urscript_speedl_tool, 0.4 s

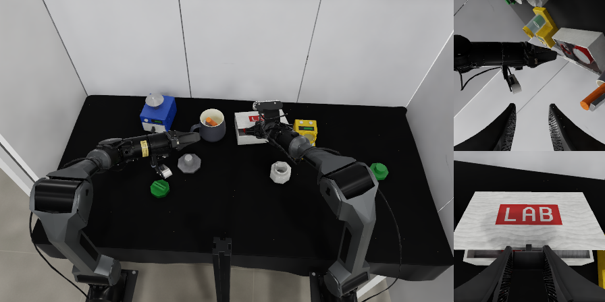R 122 858 710, -8 69 72, 99 0 11, 26. L -95 772 595, 91 19 36, -38 71 60, 30. Camera 961, 0 81 58, 100 0 0

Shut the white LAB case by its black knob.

speedl(in_tool([-0.052, 0.002, 0.027, -0.01, -0.03, 0.00]), a=5) # right
rq_move(214) # right
speedl(in_tool([0.000, 0.000, 0.000, 0.00, 0.00, 0.00]), a=5) # left
rq_move(178) # left
